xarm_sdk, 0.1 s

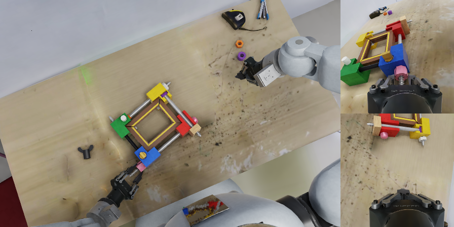R 392 -317 139, 28 27 -92, 92 19 34, 0. L 258 112 25, 43 -70 -57, -90 -26 -35, 32. Camera 145 41 1239, 20 -9 -98, -42 -91 0
right.set_servo_cartesian([391.6, -317.1, 138.9, 159.7, -11.3, 105.6])
right.set_gripper_position(0)
left.set_servo_cartesian([257.5, 112.0, 24.8, -148.5, -47.9, -98.2])
left.set_gripper_position(269)

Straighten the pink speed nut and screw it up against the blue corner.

right.set_servo_cartesian([391.8, -317.4, 139.2, 159.7, -11.3, 105.6])
left.set_servo_cartesian([262.7, 113.2, 25.0, -160.0, -52.2, -89.8])
left.set_gripper_position(174)
